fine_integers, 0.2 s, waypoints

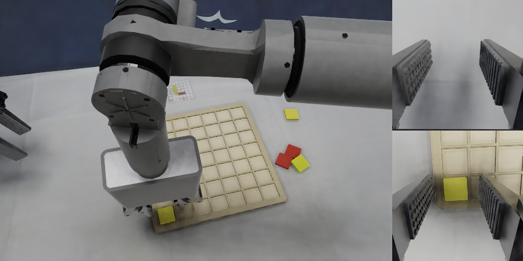R 392 84 44, 19 0 -98, 5 -100 1, 41. L 516 304 88, 0 -37 -93, -100 -5 2, 41. Camera 186 62 519, 58 -8 -81, -15 -99 -1
39155,8402,4370,31207,748,2987,4051,51556,30450,8809,20593,-19587,3729,4148

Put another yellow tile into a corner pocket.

40387,7363,4666,31407,737,2605,4252,51562,30441,8806,20583,-19614,3752,4342
